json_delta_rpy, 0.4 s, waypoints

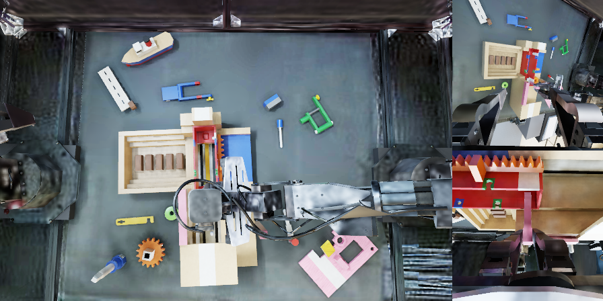R -34 41 158, -4 70 -71, -100 -7 -1, 11. L 59 255 393, 12 -49 -86, 19 -84 50, 61. Camera 0 1 699, 12 0 -99, 1 -100 0

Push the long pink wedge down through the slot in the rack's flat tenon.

{"right": {"position": {"x": 1.0, "y": -9.3, "z": -21.7}, "rotation": {"roll": -0.5, "pitch": 0.6, "yaw": -0.7}, "grip": 0.00}, "left": {"position": {"x": 0.0, "y": 0.0, "z": -0.2}, "rotation": {"roll": 0.0, "pitch": 0.0, "yaw": 0.1}}}
